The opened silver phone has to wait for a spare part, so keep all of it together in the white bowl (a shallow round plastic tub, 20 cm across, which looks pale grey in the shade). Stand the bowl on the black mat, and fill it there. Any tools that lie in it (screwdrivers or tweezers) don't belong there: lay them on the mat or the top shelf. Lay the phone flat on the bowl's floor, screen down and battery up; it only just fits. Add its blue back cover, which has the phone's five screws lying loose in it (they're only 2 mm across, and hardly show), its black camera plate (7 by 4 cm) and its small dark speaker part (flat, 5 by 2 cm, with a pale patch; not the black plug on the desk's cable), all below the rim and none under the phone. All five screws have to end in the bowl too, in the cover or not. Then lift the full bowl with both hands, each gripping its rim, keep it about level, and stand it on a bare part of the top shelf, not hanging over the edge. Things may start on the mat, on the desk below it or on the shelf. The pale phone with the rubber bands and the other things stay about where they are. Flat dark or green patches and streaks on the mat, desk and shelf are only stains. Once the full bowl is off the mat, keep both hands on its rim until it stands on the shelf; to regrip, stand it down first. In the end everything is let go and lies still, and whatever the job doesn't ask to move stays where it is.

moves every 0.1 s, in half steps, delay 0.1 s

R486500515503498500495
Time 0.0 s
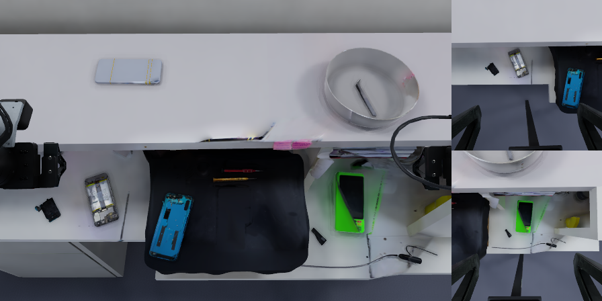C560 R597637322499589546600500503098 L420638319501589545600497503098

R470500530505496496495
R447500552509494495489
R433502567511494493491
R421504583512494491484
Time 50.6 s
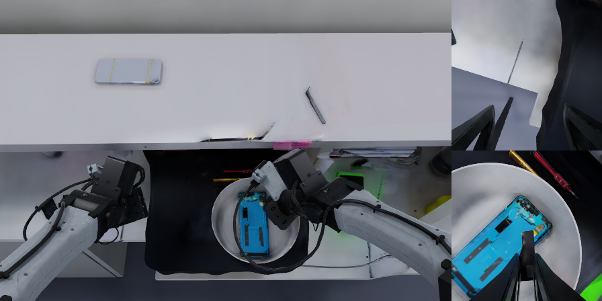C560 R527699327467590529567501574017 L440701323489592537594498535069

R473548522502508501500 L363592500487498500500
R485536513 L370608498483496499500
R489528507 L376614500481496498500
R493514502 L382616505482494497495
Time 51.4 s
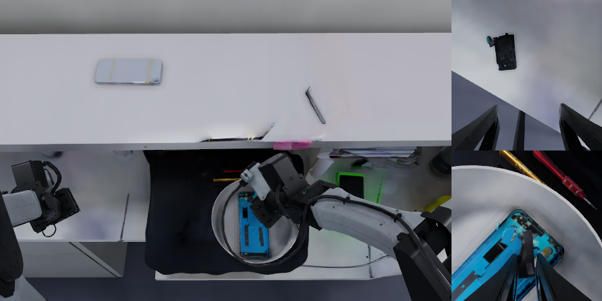C560 R523709331468589531570501571025 L392728331480594529583501555062

R497502498 L417578535496494495500
R497502498 L440564532
L454556530498500496500
L474548520
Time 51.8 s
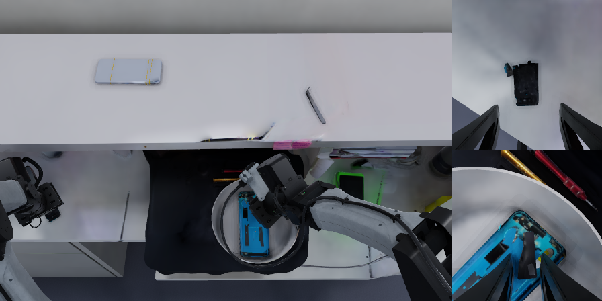C560 R523709331468589531570500571030 L378737337478594527580501560062

L486544515496502495500
L494536505496502495500
L498532499496502495500
L501532493496502495500
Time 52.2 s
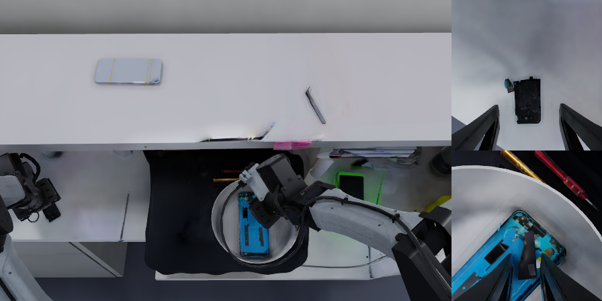C560 R523709331468589531570500571030 L375739341478593528580501560062

L502532491495502494500
L502532491495502494500
L502532491495502494500
L505526491496502495500
L502514497
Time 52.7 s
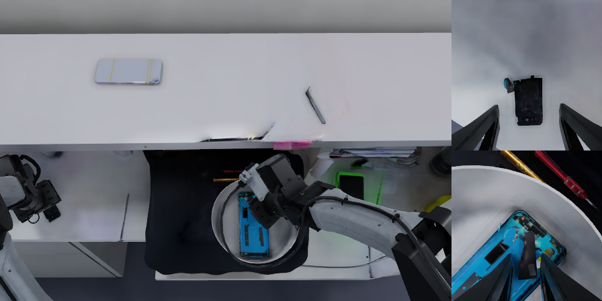C560 R523709331468589531570500571030 L375742340480594526581501559062

L502504501
hold
hold
hold
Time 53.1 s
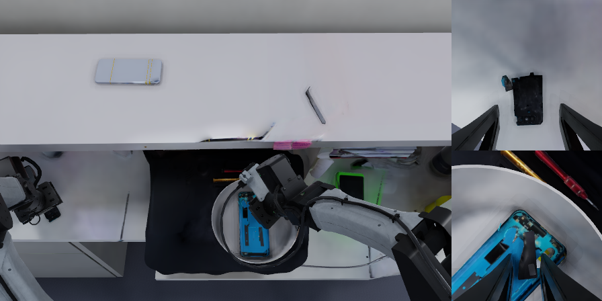C560 R523709331468589531570500571030 L376743340481595526581500559062

L506528489497498500500
L514556478
L519562472494498498500
L523556464491498495500
L520540470491498495500
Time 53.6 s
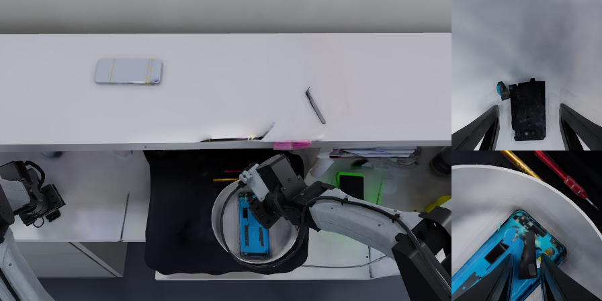C560 R523709331468589531570500571030 L376749340480594528581500559062

L516530477492498497500
L510518487496498499500
L504510495497498500500
L505510494
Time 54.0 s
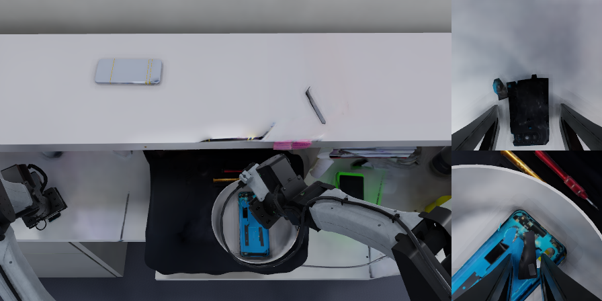C560 R523709331468589531570500571030 L376752340480594527581500559062

L505510494
L506510492
L506510492
L507510491
L507510491
L507510491
L507510491
L507510491498498499495
L507510491497498498495
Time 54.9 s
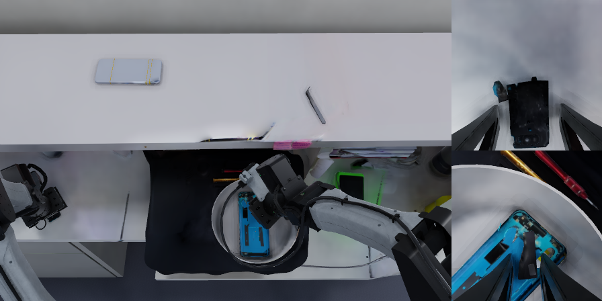C560 R523709331468589531570500571030 L376752340480594528581500559060

L509510492497498498492
L510510490497500498492
L509510489497500498492
L509508489497500498492
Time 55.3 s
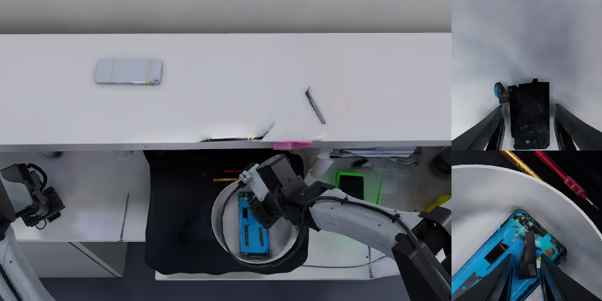C560 R523709331468589531570500571030 L375752340479594528581500559050

L509508489497500498492
L509508489497500498492
L509508489497500498492
L509508489497500498492
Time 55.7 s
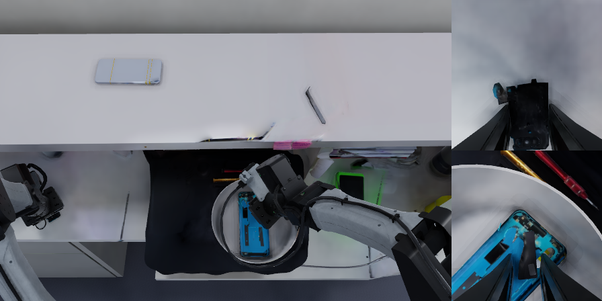C560 R523709331468589531570500571030 L375752340479594528581500559039

L509508489497500498492
L509508489497500498495
L509508489497500498495
L507508488497500498506
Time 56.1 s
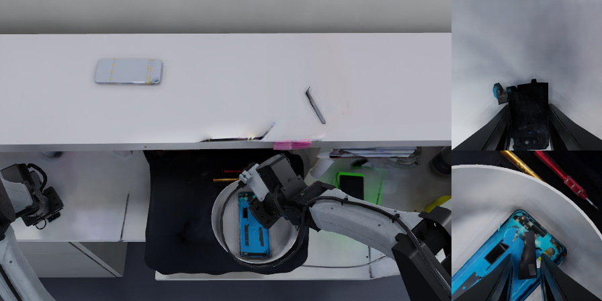C560 R523709331468589531570500571030 L375752340479594528581500559039

L507508488
L509506489
L509506489
L509506489
L509506489
L509508489
L507508488
R499472502502500501500 L506478492
R499442502 L504450495500500500500
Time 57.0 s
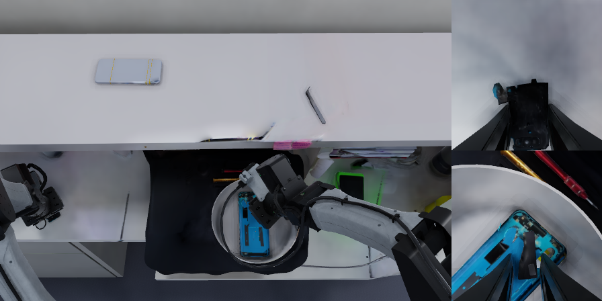C560 R523709330468590531570500571030 L375752340479594528581500559039

R503416502505502504500 L530426488502502501500
R497382518513506513500 L551404489506506505500
R528380506521522522500 L577380492511512509500
R567398489523536526500 L596370496514516508500
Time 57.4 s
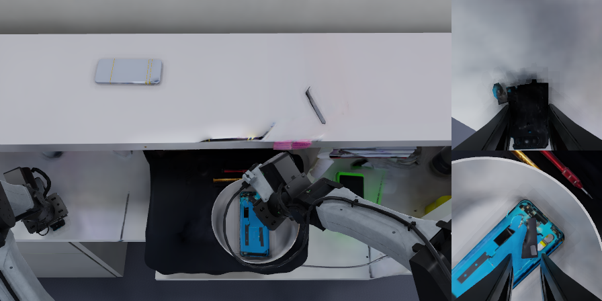C560 R525702327470591529571501571030 L383747333484596522582501558039

R614422464522552527506 L609372486514518508500
R637438460519562528506 L612380480514516508500
R649438468520566530506 L612384476512514507500
R649434481521568532500 L612386476514512505500
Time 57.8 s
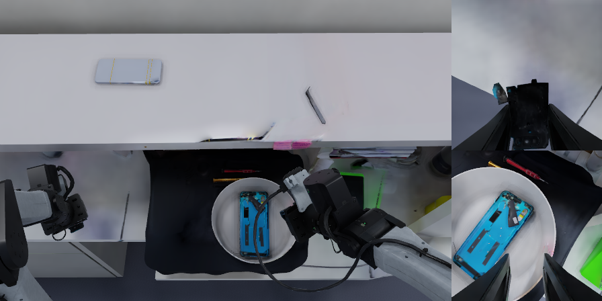C560 R542690320466581547585505553036 L404731327487596524588500547039

R646438492520566530500 L614390480515512507500
R639444494516560528500 L617394480516510505500
R615456498512550524500 L622400480516508505500
R591462497510538523500 L625406483516506502500
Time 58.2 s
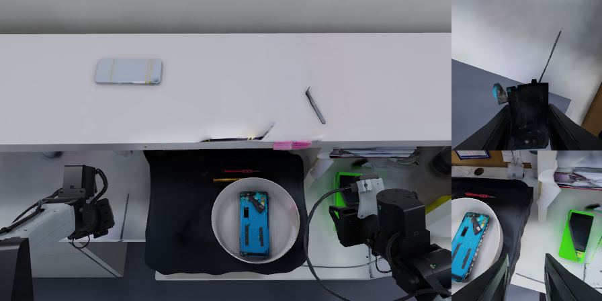C560 R567679319476570568597514520038 L427716320489596525594501535039

R565472497508526519505 L628410488517504501500
R551478496506520515505 L632406503520502500500
R534484496503512512500 L641400521527500498500
R524488496503508510500 L647402526528500496500
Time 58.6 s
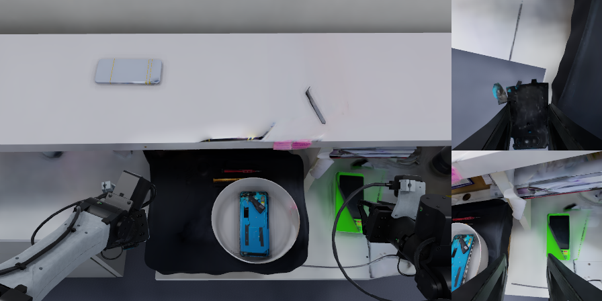C560 R579675320484564575598521503042 L450707312489597523597505523039

R512488497502504507500 L651416524525498494500
R505488496504502505500 L654428523521498493500
R502490497 L656438525518498493500
R502492497 L660440528517498491500
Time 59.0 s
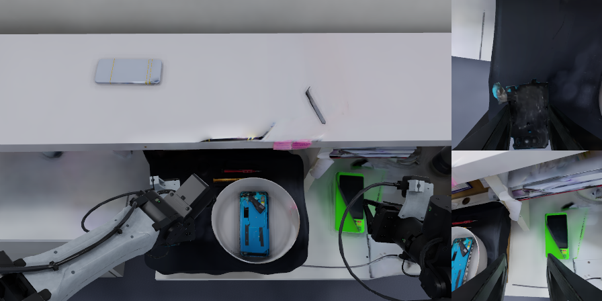C560 R581675320484564575597524501042 L475699312490596527599505516039

R502492497 L663452528517500491500
R504492495 L663460525517502491500
R502494497 L652482522515502491500
R501496498 L642498522513502493500
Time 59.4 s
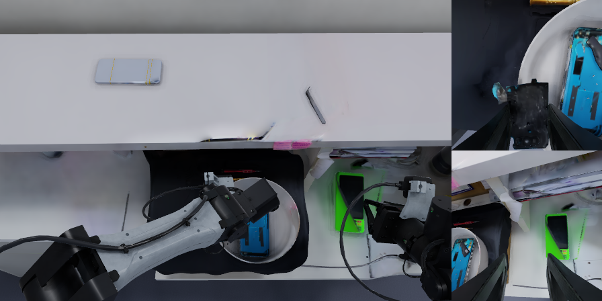C560 R581674319483563576597524501042 L502697314492595530599505512039

L608518521512502491500
L581532517512502491500
L548528517512500491500
L533520516512498491500
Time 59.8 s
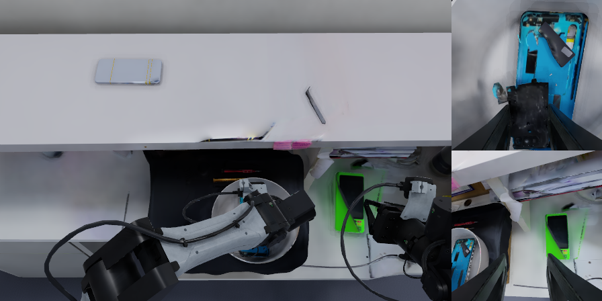C560 R581674319483563576597525501042 L517707315492595530599505510039

L522504514511498493500
L513500510509500495500
L508494509508500496500
L504494505508500499500
